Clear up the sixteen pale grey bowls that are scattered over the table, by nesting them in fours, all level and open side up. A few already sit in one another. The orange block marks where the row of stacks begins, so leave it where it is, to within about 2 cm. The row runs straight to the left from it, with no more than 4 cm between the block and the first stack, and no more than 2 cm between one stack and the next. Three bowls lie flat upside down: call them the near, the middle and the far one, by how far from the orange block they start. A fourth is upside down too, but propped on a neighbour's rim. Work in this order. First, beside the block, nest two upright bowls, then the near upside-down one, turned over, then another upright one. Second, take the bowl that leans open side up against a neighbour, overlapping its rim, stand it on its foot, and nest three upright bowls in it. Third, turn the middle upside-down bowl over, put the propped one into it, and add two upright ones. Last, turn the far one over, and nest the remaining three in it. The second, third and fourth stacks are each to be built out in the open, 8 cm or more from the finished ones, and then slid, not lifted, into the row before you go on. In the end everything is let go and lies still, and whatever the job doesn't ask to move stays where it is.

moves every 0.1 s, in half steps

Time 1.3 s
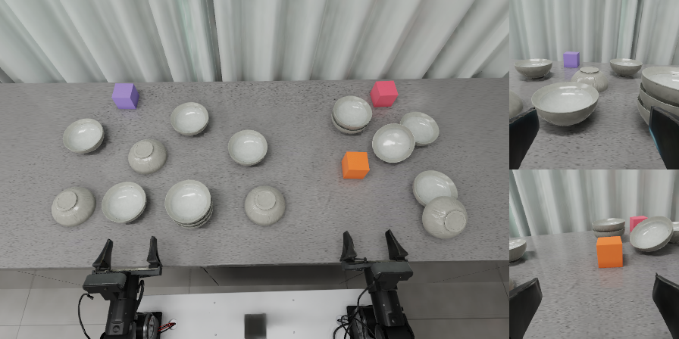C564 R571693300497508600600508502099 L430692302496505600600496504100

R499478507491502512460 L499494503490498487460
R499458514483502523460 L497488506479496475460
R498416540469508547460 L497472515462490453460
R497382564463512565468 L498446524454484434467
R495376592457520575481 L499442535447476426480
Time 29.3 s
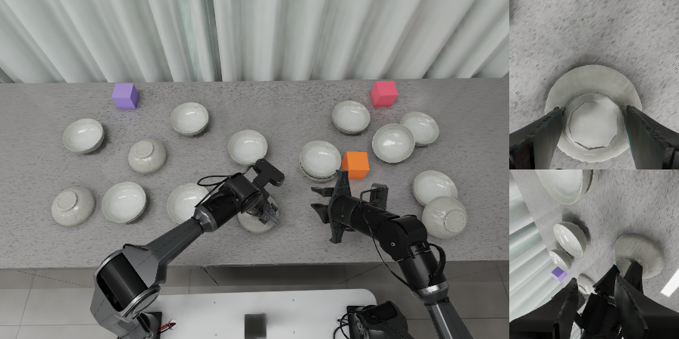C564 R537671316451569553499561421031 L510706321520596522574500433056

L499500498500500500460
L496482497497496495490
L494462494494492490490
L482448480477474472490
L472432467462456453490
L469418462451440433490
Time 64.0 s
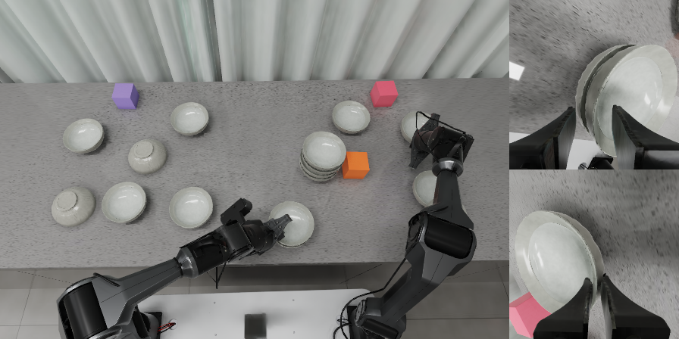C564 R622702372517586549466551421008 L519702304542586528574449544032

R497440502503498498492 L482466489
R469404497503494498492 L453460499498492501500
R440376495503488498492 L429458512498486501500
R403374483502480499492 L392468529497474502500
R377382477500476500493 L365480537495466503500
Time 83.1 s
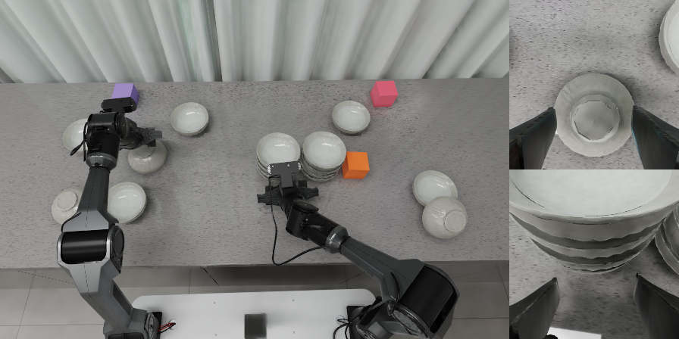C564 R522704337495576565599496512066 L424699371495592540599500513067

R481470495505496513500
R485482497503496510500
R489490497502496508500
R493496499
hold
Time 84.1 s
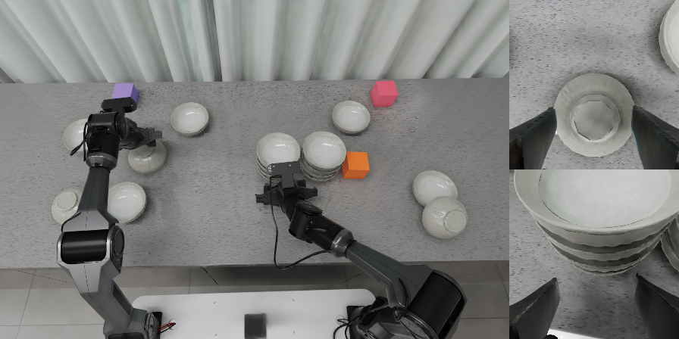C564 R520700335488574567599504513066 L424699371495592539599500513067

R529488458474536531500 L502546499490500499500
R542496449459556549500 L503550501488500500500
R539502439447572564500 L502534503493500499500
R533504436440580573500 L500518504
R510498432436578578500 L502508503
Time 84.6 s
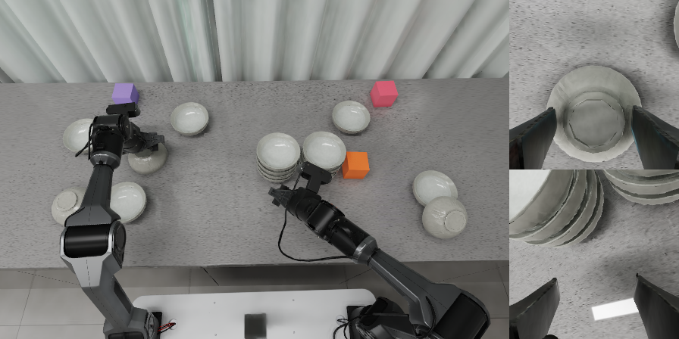C564 R525697324482585549586538466066 L424706370496594534599500513067

R494492432436576582500 L502504503
R474476434435570585500 L502504503
R461464439434568587500 L502506503
R450444443433562588500 L502504503
R441430448433558593500 L502502503
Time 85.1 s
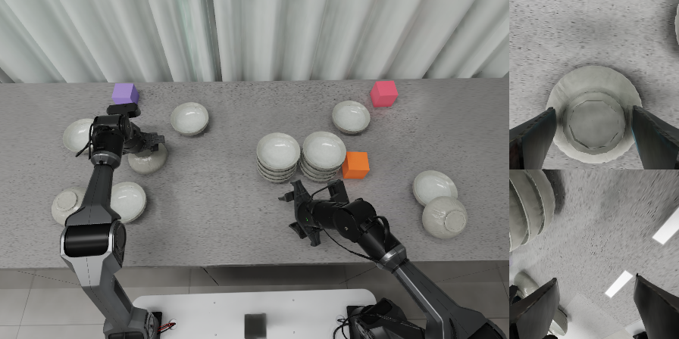C564 R522688313451582529527546416066 L424706370496594534599500513067

R437406457434550595500
R434388464436546598500
R433366471434538604500
R434346477434532611500
R447332484438524611500
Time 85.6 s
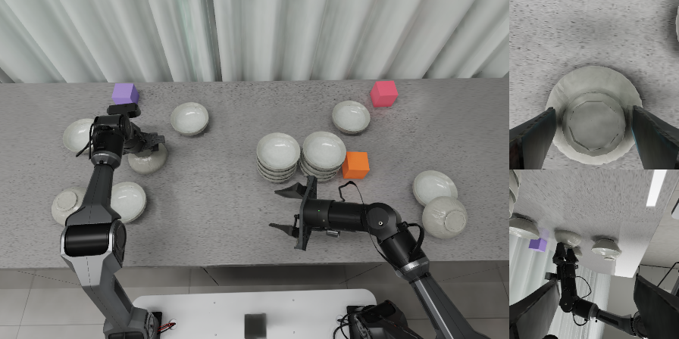C564 R513666308416548525477510403066 L424706370496594533599500513067

R458324487445518609500
R467352491456510589500
R474384494467502571500
R481426499476498548500
R488452502484498532500
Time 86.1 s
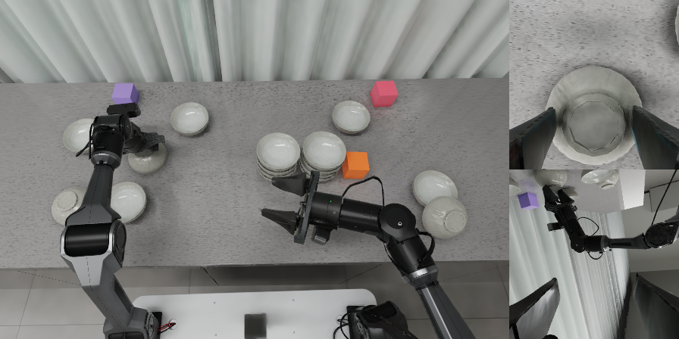C564 R510646307405515527471481406066 L424706371496594534599500513067

R489468501488496523500
R492472502490496519500
R492474502490496519500
R492474502490496519500
R491476500491496517500
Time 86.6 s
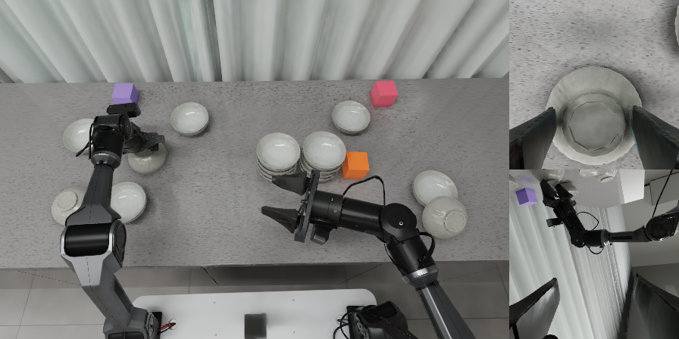C564 R510644308405512527471478407066 L424706371496594534599500513067

R492482502492496514500
R493488499494496510500
R495490498497498506500
R499494498
R499496498
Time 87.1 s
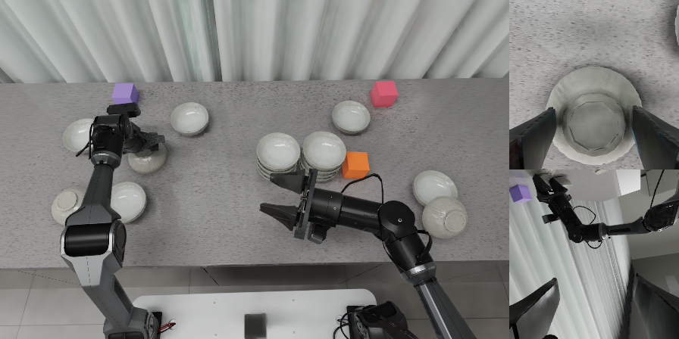C564 R509643308404508526473473408066 L424706371496594534599500513067

hold
hold
R499498498500500500466 L500500500500500500460
R499500498500500500466 L500500500500500500460
R499500498500500500481 L500500500500500500460
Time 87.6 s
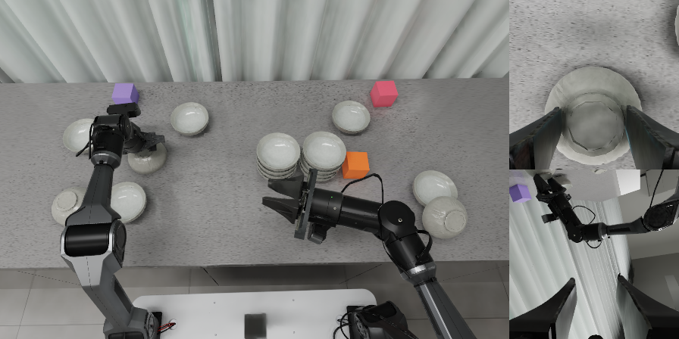C564 R509643308404508526473474408033 L424706371496594534599500513056

L499500498500500500460
L500500500500500500460
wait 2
L506482499503500498490
L511462499509500495490
L552448482510496476490
L591436467510494457490
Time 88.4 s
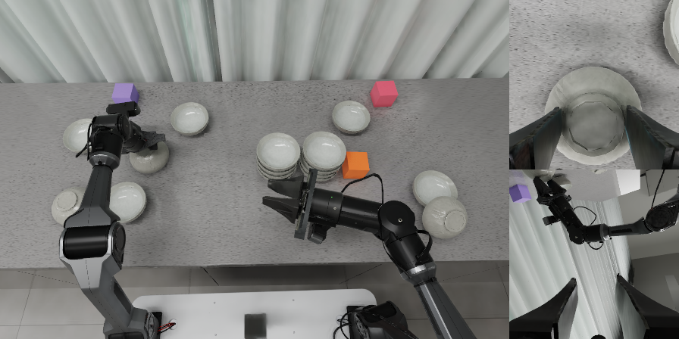C564 R509643308404508526473473408032 L427703370501593536599494514056

L623428449509492442490
L639430438508490433490
L643426431505488428490
L642422429506486425490
L637416430504484422490
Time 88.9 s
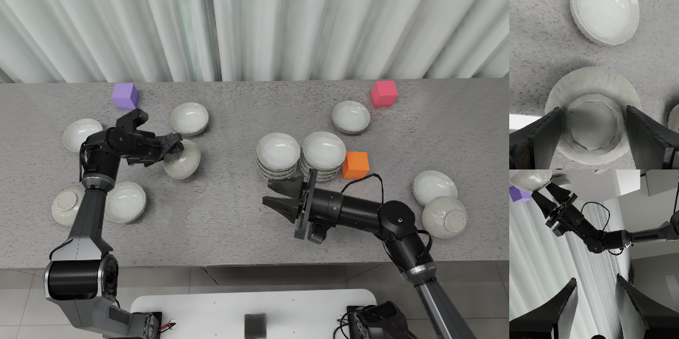C564 R509643308404508526473473408032 L453688357536583542586453521056

L632412425502484418490
L625406420498482414490
L619402417495482409490
L608398411489480403490
L599396407484480399490
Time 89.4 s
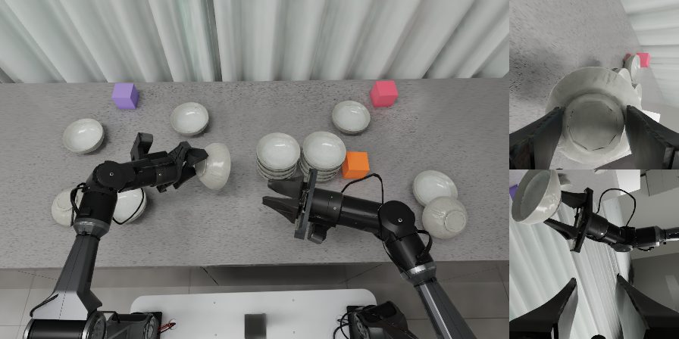C564 R509643308404508526473473408032 L475668340567555550545416531056

L583398407477482398490
L569402411474482397490
L552422434475488415490
L543440458479492434490
L529462482483498457490
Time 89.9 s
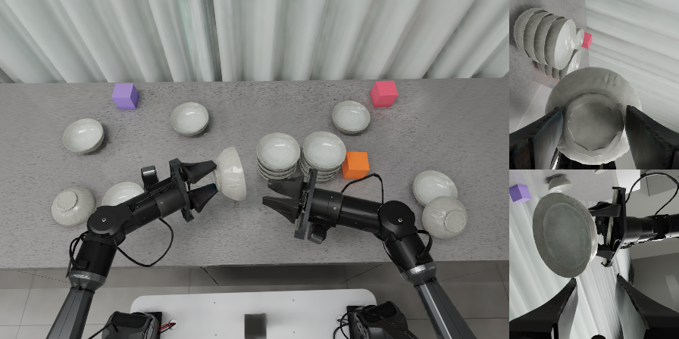C564 R509643308404508526473473408032 L485652325580522556496409540056

L519480494486502471490
L515488498489504481490
L515492498490506483490
L515492498491506484490
L517492497491508484490
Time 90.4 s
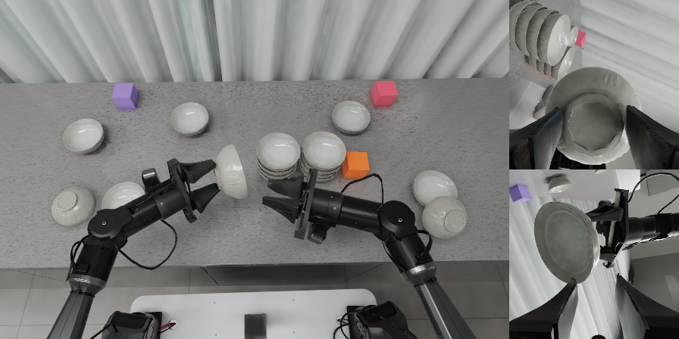C564 R509643308404508526473473408032 L485650325580518558490410542056

L514494501491506489490
L512498500493506492490
L509500500494506494490
L505498497
L503496498
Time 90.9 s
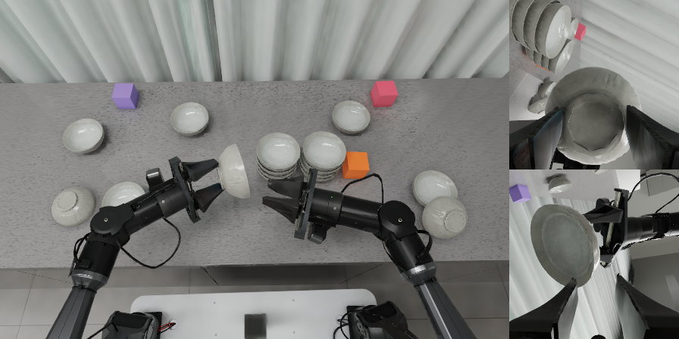C564 R509643308404508526473473408032 L487650325582517555487412546056

hold
hold
hold
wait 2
R486508503503498496500
R472514507504498495500
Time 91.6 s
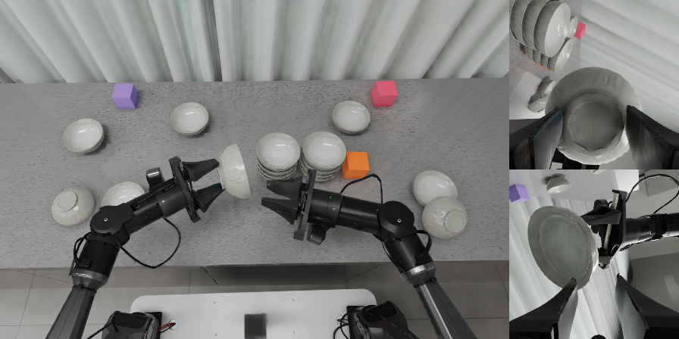C564 R508643308404508525474474407032 L487650325582516555487412546056

R457518513506498494500
R450522521505500493500
R453516522504502495500
R461506520
R477498513
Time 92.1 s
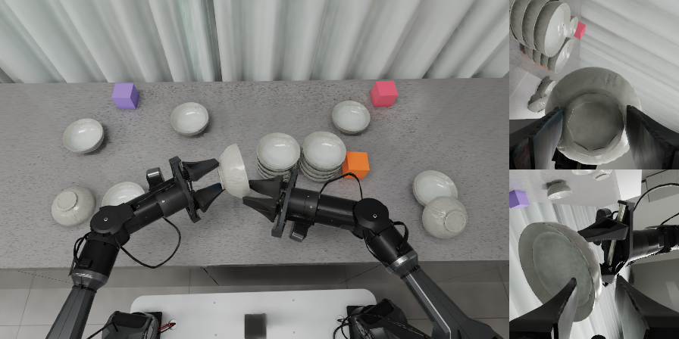C564 R499647310404511526472474407032 L487650325582516555487412546056

R489496509
R496494505
R497494502506498499500
R497494502506498499500
R497494502
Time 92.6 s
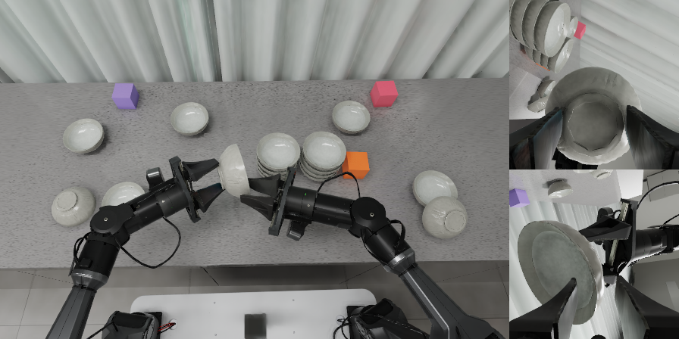C564 R498647311404511526472475407032 L487650325582516555487412546056

R498496501
hold
hold
hold
R499500498500498500468
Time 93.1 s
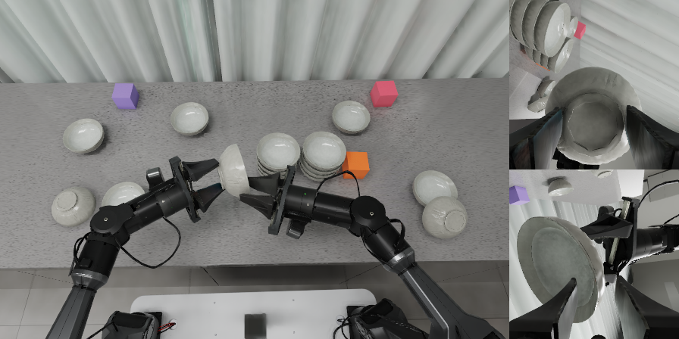C564 R498646311404510526472477407024 L487650325582516555487412546056

R499500498500498500468
R501500497500498500484
R500500496500498500490
R500500496500498500490
R500502496500498500490
R498500497
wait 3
L500500500500500500514
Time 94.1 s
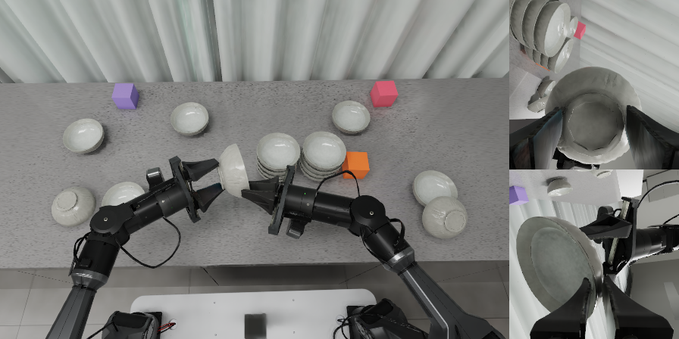C564 R498646311404510526473477407011 L487650325582516554487412546057

L500500500500500500514
L500500500500500500511
hold
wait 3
R511508503503500494490 L484504493
R519518505506498490490 L469506485499502503500
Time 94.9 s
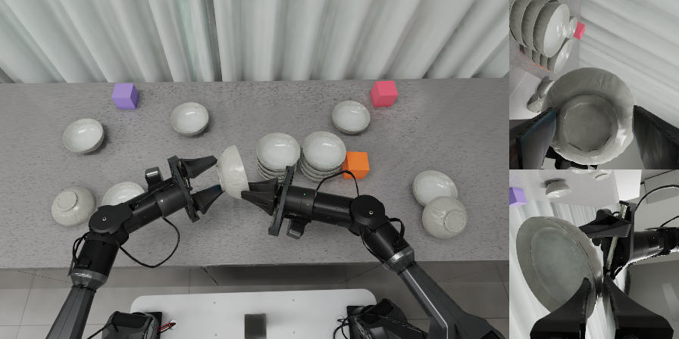C564 R498647311404512524474478406011 L486649325582516555487412546068

R511566496521490463490 L489520451494512515500
R499610489535482439490 L516534415490522526500
R494640485550474421490 L532552381486530545500
R495648487559468414490 L534564364485532554500
R502634499571462414490 L510562371495524565500
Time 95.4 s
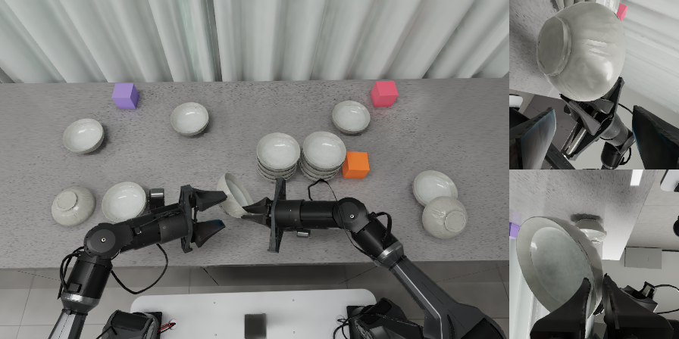C564 R497670305414549512493511401010 L490658304584540536518416552069

R508620514578460419490 L486556386506512568500
R508598530589456425490 L458530434521494557500
R505582538596452430490 L442506478533480543500
R496558546598446438490 L443488521537472525500
R487540551598442445490 L452478545538470511500
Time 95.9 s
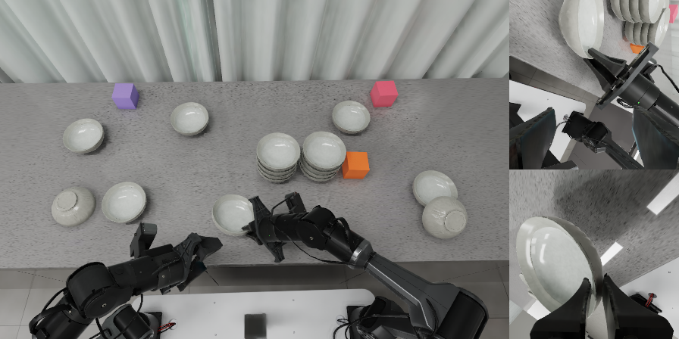C564 R497693303445582516547546425010 L482666287565566538548426547069

R482524549581452461490 L475474549533478502500
R478510547567462476490 L492474543526488497500
R480492541549476493490 L503478537523492496500
R484482537535486501490 L504480536520494495500
R488478532528492505490 L506478536520494495500
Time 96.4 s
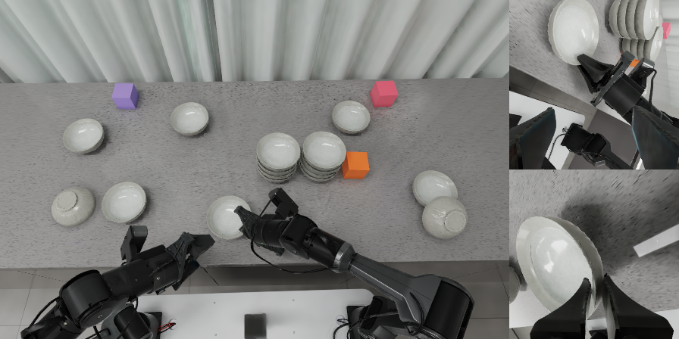C564 R496699305454585525568552448010 L479666288561566544547425546069

R489476529525494507490 L504478536523496496500
R489476529525494507490 L505480534520496495500
R489476529525494507490 L507484524513498495500
R489478525520496507490 L506488515510498497500
R492480518515496506490 L503492510506500499500
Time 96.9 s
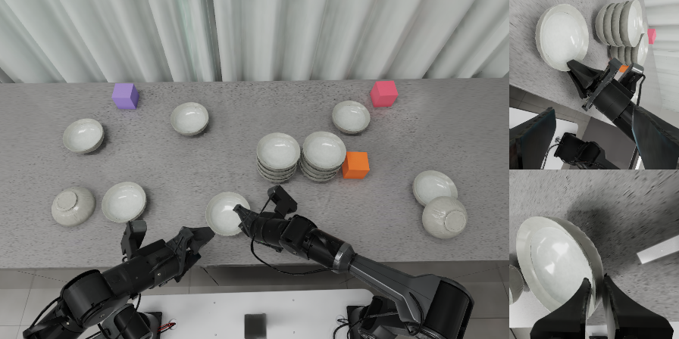C564 R495698307453583530569556453010 L480663292561560551545420540069

R493484513510498506490 L503496505
R497488506506500503490
R497492504
R498494501
R500496500
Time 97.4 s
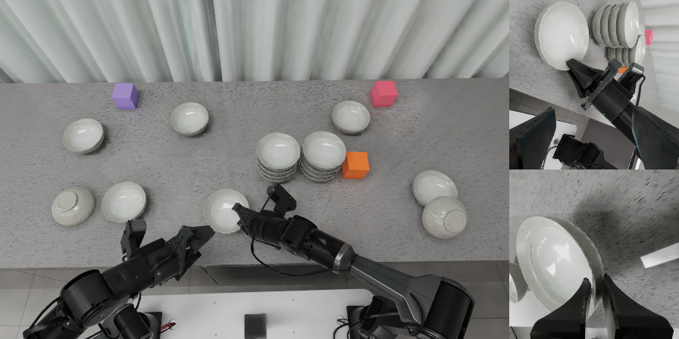C564 R495697308452581533568558456010 L480662292562560551545420539069

hold
hold
hold
R504518491491502496490 L500498500500500500464
R508536482484502493490 L500500500500500500464
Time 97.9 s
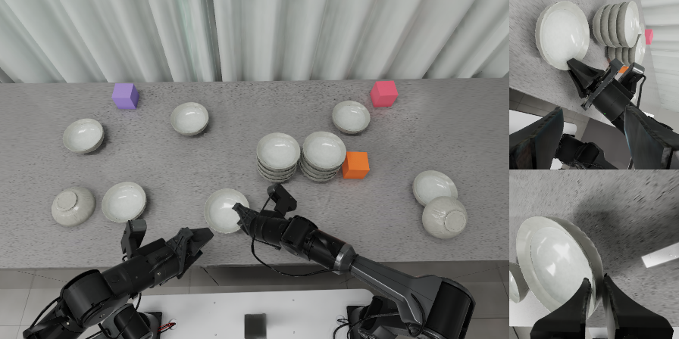C564 R495696308452581533568558455010 L480662292562560551545420539046

R509548479483502491490 L500498500500500500478
R508556482485502490490
R507546487489500492490
R502530492493500495490
R500518496
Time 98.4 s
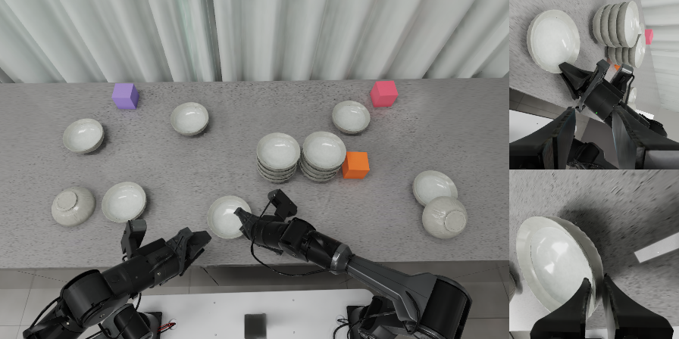C564 R496702306454584529569554451010 L480662292562560551545420539033

R500514496
R501514497
R501514497
R501512497
R501508497
R501504497
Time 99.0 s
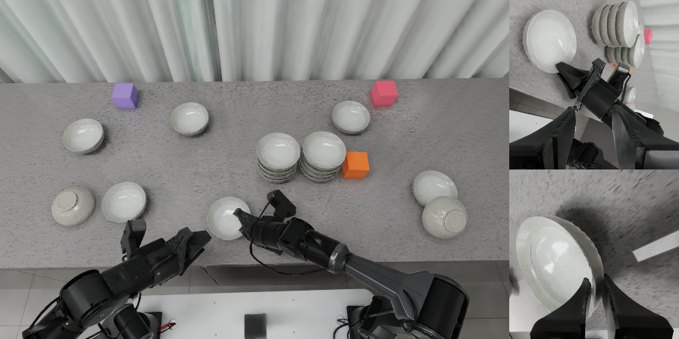C564 R496703305455585527569553451010 L480662292562559551544419539033

hold
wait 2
R502502499500500500540
R502502499500500500540
R502502499500500500540
R502502499500500500526
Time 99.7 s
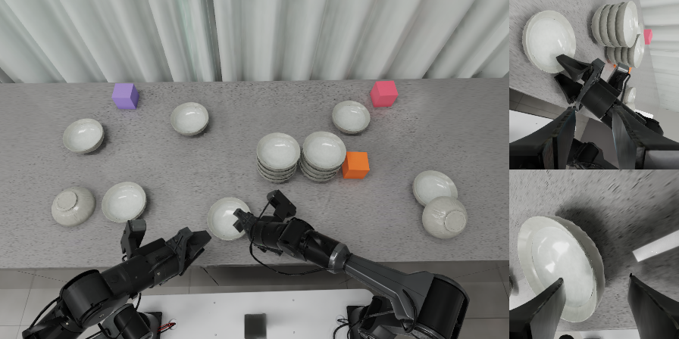C564 R496703305455585527569552451059 L480662292562559551544419539033

R502500499500500500512
hold
hold
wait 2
R509478495
R519458489
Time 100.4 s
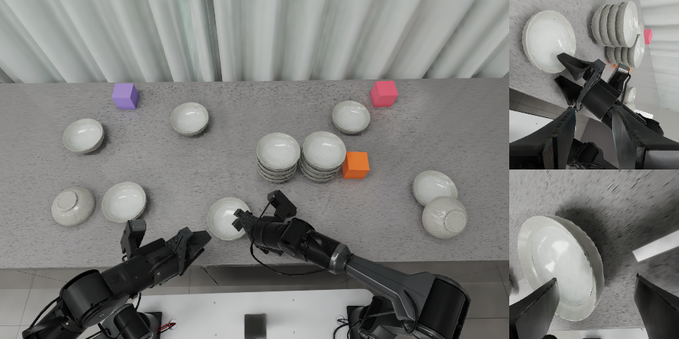C564 R496703305455585527569553451066 L480662292562559551544419539033

R545440507499508498500
R566426527498514497500
R596432561499524494500
R619444580500530491500
R635460585499532489500
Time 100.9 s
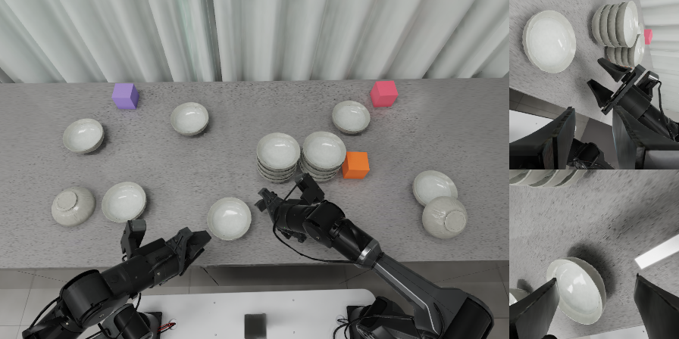C564 R510691313460586533564552443066 L480662292562559551545420539033

R643468582497534490500
R649474572495534491500
R652478566496534493500
R656482552496534493500
R659484541495536496500
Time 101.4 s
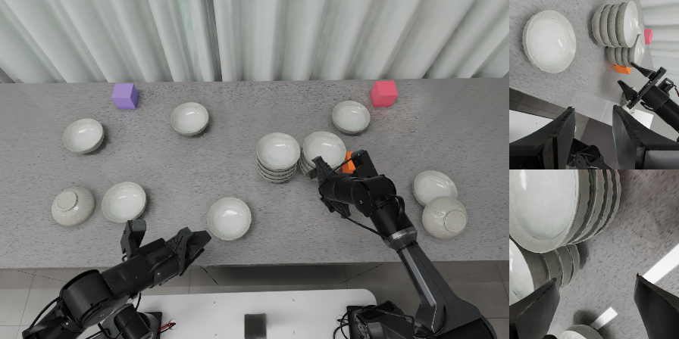C564 R545685330476588541548548426066 L480662292562559551545420539033

R662488526495536496500
R663488516495536496500
R661490501496534497500
R660492490496536500500
R657494473497536502500
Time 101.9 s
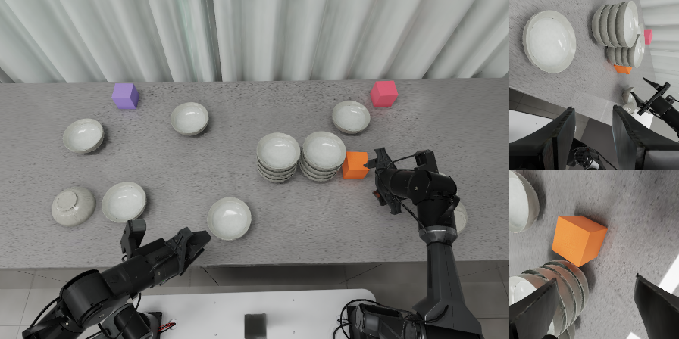C564 R580684333491589545527546415066 L480662292562559551545420539033

R656496463497536502500
R650498448498536501500
R644500437499536503500
R636504423502536503500
R629510411502538503500
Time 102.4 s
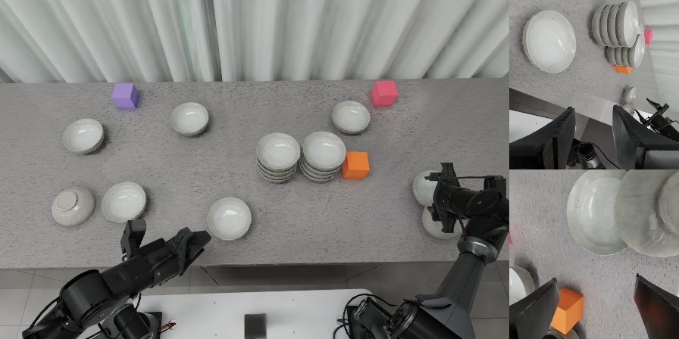C564 R611683323506588547506547412066 L480662292562559551545420539033

R612522402502536503500
R597530399505534504500
R564536427505524504500
R540538457506516503500
R516524484505508504500
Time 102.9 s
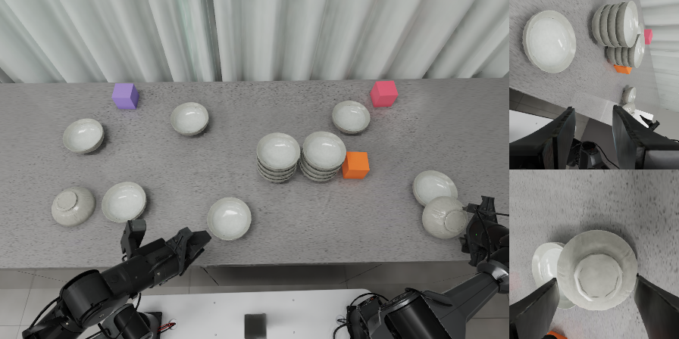C564 R631689304519587545487548413066 L480662292562559551545420539033

R503512498506504506500
R496504505506502506500
R494504506505502509500
R494504506505502509500
R494504506505502509500
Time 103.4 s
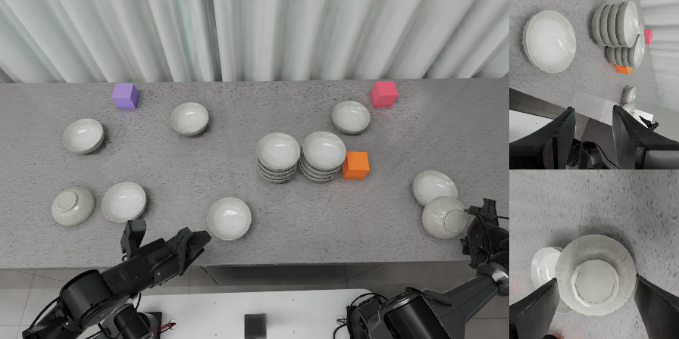C564 R632689304519586546486549414066 L480662292562559551545420539033

R494504506502502508500
R493506504501500506500
R494506501
R496506500
R497506499
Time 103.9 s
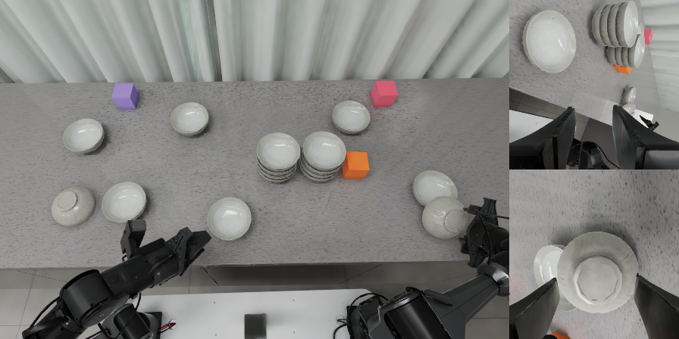C564 R631689305518586548485550415066 L480662292562559551545420539033

R498504501
hold
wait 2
R499514510
R499526519499498503500
R501532522
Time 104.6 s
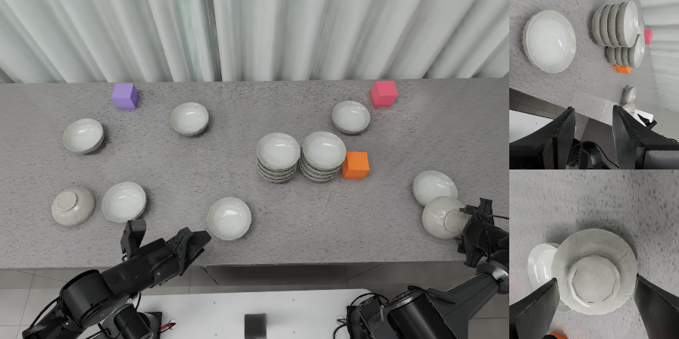C564 R631693306515587547484549414066 L480662292562559551545420539033

R506528522
R506514515
R506504510
R506496506
R505496504
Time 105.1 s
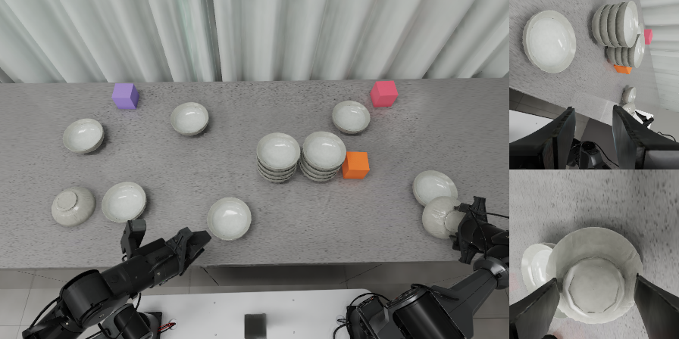C564 R630696308514587547484549414066 L480662292562559551545420539033

R506496503
R506496503
R504496503
hold
hold
hold
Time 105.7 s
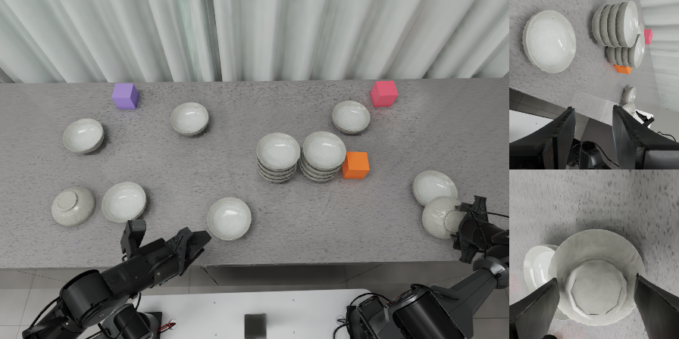C564 R631695308516587547484549414066 L480662292562559551545420539033

hold
R500498500500500500460
R500500500500500500460
R499502498498500501460
R499500498498500501460
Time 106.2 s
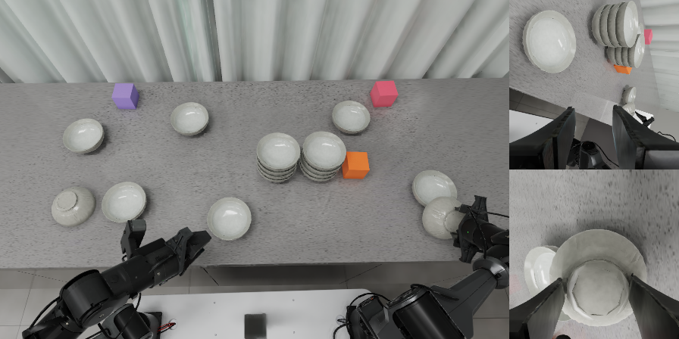C564 R631695308516587547484549415057 L480662292562559551545420539033

R500500500500500500460
R497476504502498499490 L514504488484500488500
R496452509504498500490 L529506474469500478500
R470424540513490499490 L552498462442496459500
R445406565521480500490 L570492454420494444500
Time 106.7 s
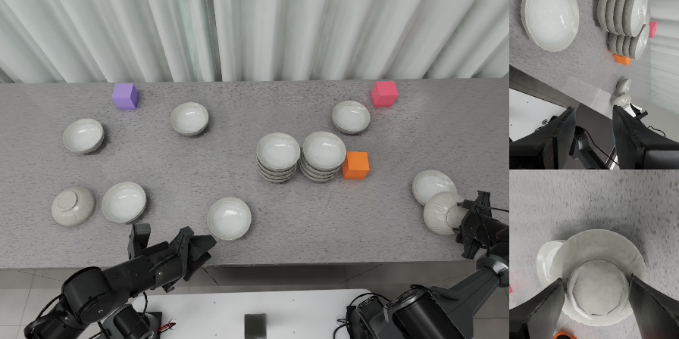C564 R630691310514586549484551415057 L483662289568559544535421550033

R410400585529472502490 L576466464405488429500
R390400594533468506490 L576442476401486418500
R375404591535466510490 L566412495402484411500
R366406585536464512490 L555392508405484404500
R357408572538464515490 L538382527412488405500
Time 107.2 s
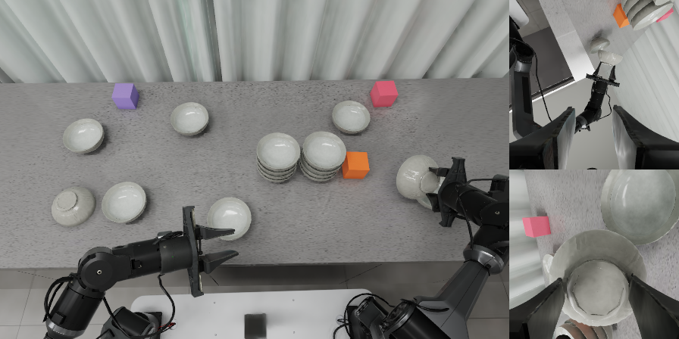C564 R607674329495574567501567425057 L496648290591531526487463592033

R352406563539464517490 L523376540419490405500
R346406548539462520490 L515398535436494423500
R344404537538462522490 L513418527452498440500
R343404519537462525490 L509446508470504459500
R341402507535462526490 L506464494481508474500
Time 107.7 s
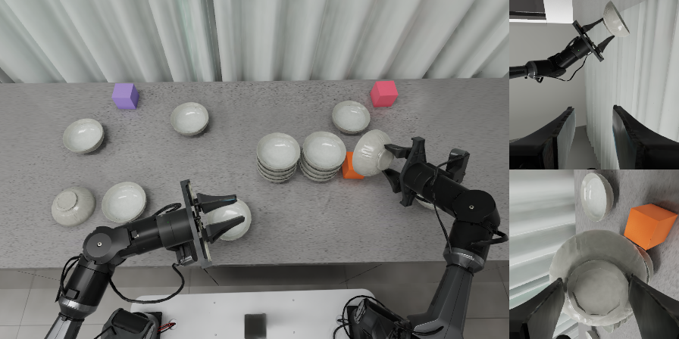C564 R576660336466557575509581442057 L499636301595504530470500595033

R343402490535460529490 L506474483487510482500
R345406477534460531490 L506478478489510485500
R348410462531460535490 L506478478489512485500
R352412450528460537490 L505478476489512485500
R360414434524458539490 L506480478490510487500
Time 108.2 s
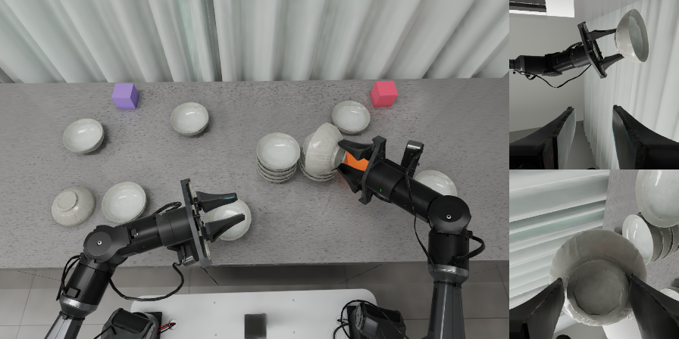C564 R548647330438537569508590458057 L499634301595502530470504595033

R365414423523456540490 L504486482495508491500
R377422411520458539490 L502492487497506495500
R387428405517458539490 L501496490
R416448424513468532490 L502500495
R437466446510478526490
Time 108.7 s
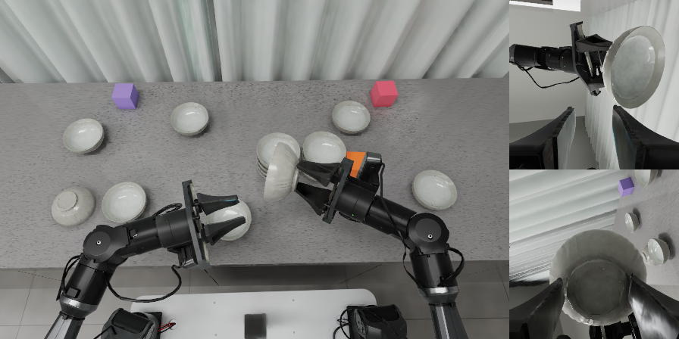C564 R522637312414514549498595469057 L499633299596499527473508596033

R465476471505488518490
R485480490505496513490
R495480496503498510490
R497480495503498510490
R497478495502496508490
